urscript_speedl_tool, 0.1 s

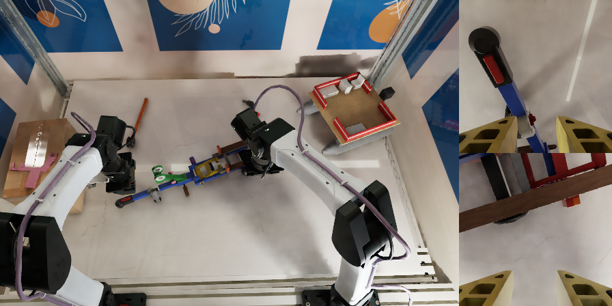R 91 790 382, 5 98 21, 99 -7 9, 31. L -275 811 348, 6 99 10, -13 -9 99, 28. Camera 905, 0 88 48, 100 0 0

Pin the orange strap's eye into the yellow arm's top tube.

speedl(in_tool([-0.068, 0.072, 0.004, -0.16, -0.01, 0.30]), a=5) # right
rq_move(172) # right
speedl(in_tool([0.007, 0.047, -0.005, -0.16, -0.04, 0.30]), a=5) # left
rq_move(180) # left
